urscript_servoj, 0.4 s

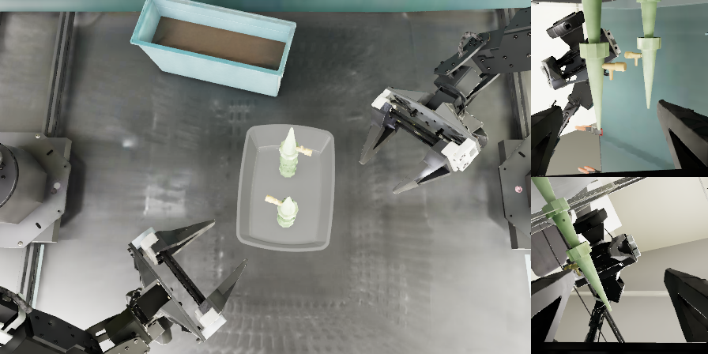R joints -41 5 53 81 76 61, 11 -151 143, -71 63 -30, -69 -58 44, 63. L joints -44 16 32 83 76 43, -102 75 155, 64 -71 -27, 74 67 -1, 63. Camera -133 1 686, 23 4 -97, 2 -100 -3
servoj([-0.7155, 0.0786, 0.9174, 1.4200, 1.3190, 1.0683]) # right
rq_move(17) # right
servoj([-0.7597, 0.2717, 0.5639, 1.4471, 1.3249, 0.7441]) # left
rq_move(17) # left

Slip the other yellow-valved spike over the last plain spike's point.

halt
